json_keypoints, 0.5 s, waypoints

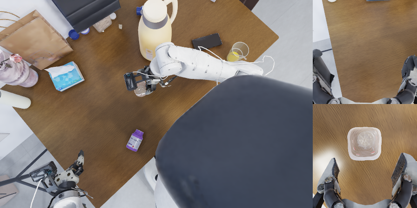R 412 -86 125, 20 39 -90, 90 -44 1, 97. L 363 348 226, 81 -22 -55, -26 -97 0, 120. Camera 190 35 970, 13 -12 -98, -67 -75 0
{"right": {"points": [388.7, -132.4, 233.4, 359.6, -60.6, 124.7, 464.7, -111.8, 125.6]}, "left": {"points": [266.2, 373.8, 291.8, 345.0, 280.1, 226.0, 381.2, 415.6, 226.0]}}

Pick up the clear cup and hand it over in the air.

{"right": {"points": [395.0, -113.4, 184.1, 367.0, -42.7, 75.5, 468.4, -91.8, 75.8]}}
